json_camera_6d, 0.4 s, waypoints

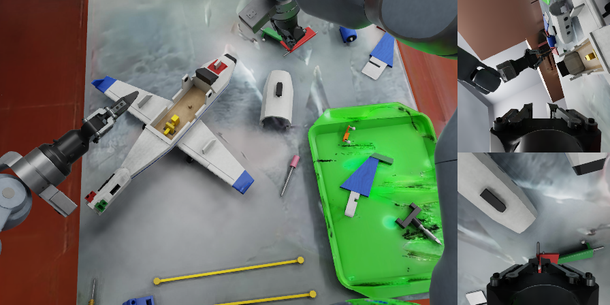R 149 -255 1014, 22 21 95, -62 -72 31, 5. L -183 -106 808, 68 -66 33, -33 12 94, 23. Camera 900, 0 -41 -91
{"right": {"position": [0.149, -0.255, 1.014], "rotation": [-0.750, 0.661, 0.025, -0.624, -0.720, 0.306], "gripper": 0.005}, "left": {"position": [-0.183, -0.106, 0.808], "rotation": [0.652, 0.746, 0.137, -0.333, 0.119, 0.935], "gripper": 0.023}}

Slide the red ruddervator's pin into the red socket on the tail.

{"right": {"position": [0.086, -0.257, 0.965], "rotation": [-0.280, 0.960, -0.026, -0.958, -0.277, 0.069], "gripper": 0.000}, "left": {"position": [-0.182, -0.115, 0.813], "rotation": [0.621, 0.753, 0.218, -0.338, 0.006, 0.941], "gripper": 0.021}}
